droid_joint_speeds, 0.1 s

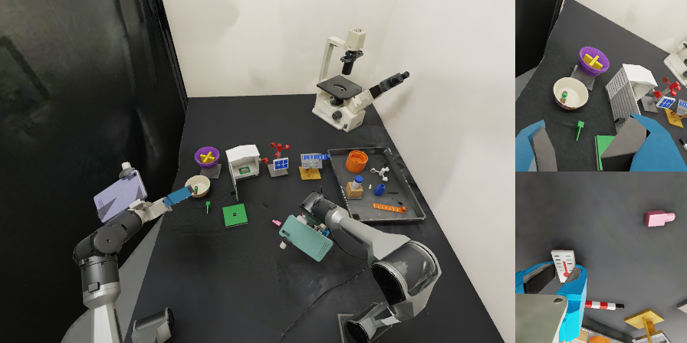R joints 30 91 -57 -20 56 41, 329 -234 23, 25 -26 -93, 71 70 -1, 32. L joints 22 55 -61 -37 53 145, 331 259 268, 87 -16 -47, 9 -88 46, 126. Camera -112 -6 858, 66 1 -75, 1 -100 -1

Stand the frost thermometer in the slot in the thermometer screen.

[-0.01, 0.01, 0.01, 0.00, -0.02, 0.00, 0.85, 0.00, 0.00, 0.00, 0.00, 0.00, 0.00, 0.16]
